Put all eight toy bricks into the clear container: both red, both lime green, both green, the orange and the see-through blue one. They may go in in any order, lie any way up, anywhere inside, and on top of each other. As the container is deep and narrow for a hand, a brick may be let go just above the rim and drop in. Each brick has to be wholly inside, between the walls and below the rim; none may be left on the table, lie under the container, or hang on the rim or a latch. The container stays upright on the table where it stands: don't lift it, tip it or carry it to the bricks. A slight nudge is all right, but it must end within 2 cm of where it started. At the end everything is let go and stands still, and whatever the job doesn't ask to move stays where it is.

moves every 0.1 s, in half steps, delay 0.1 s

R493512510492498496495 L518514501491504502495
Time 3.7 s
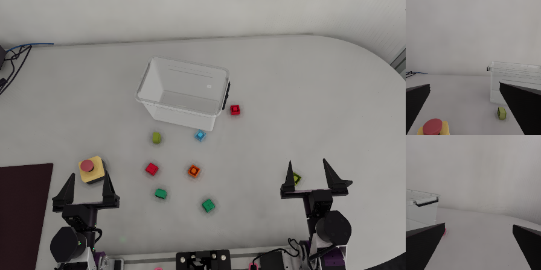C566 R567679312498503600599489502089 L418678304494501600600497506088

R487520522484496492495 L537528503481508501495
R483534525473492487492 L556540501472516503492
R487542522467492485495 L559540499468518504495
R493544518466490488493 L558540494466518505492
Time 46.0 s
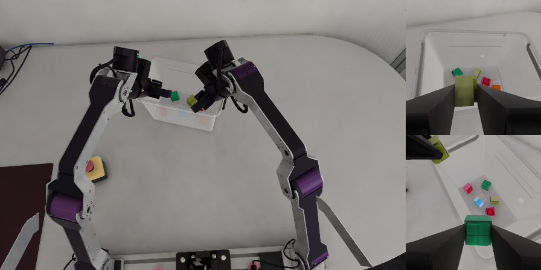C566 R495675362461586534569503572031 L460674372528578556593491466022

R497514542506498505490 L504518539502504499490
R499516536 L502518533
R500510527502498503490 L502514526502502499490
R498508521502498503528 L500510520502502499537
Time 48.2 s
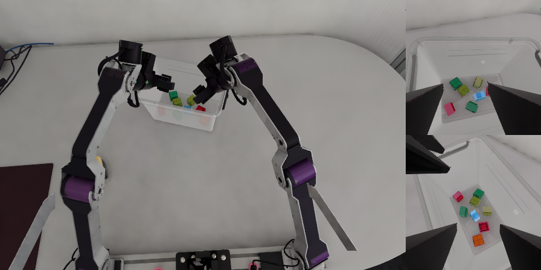C566 R496678369457583536568504574057 L462678379531577555592489463057

R536412441 L490410463
R523444461 L493440478
R508476484 L496472491
R502498496 L498496497
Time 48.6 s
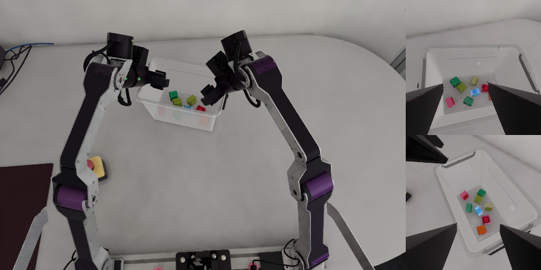C566 R500665362455581538568502574057 L460665375532575558592489463057

R500506497 L500502497
R500504497
R500504497 L500502497
hold
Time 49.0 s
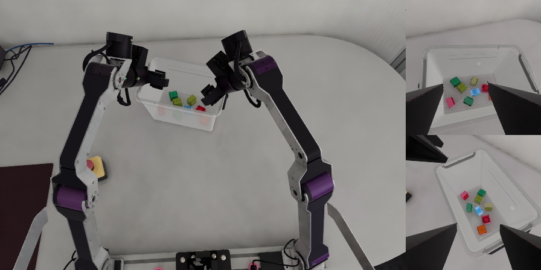C566 R501666362456581538568503574057 L460666375532576557592489463057

hold
hold
hold
hold
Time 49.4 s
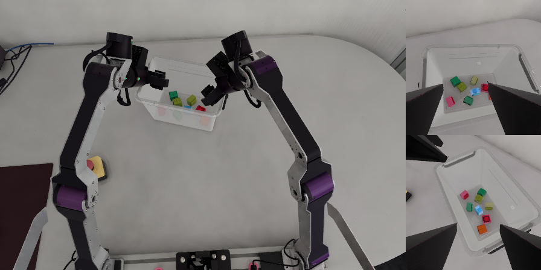C566 R501666362456581538568503574057 L460666375532576557592489463057

hold
hold
hold
hold
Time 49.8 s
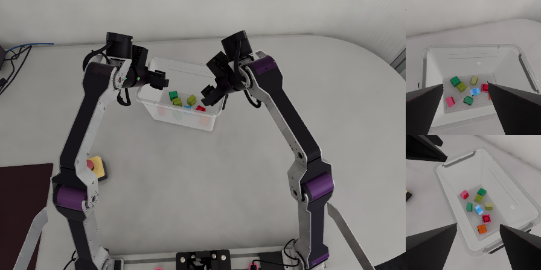C566 R501666362456581538568503574057 L460666375532576557592489463057

hold
hold
hold
hold
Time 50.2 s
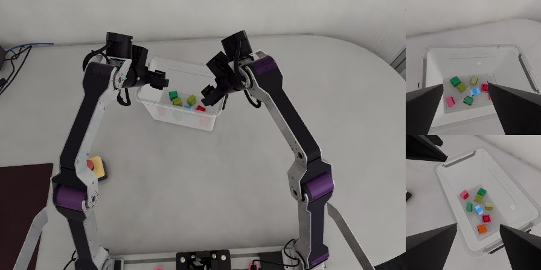C566 R501666362456581538568503574057 L460666375532576557592489463057

done
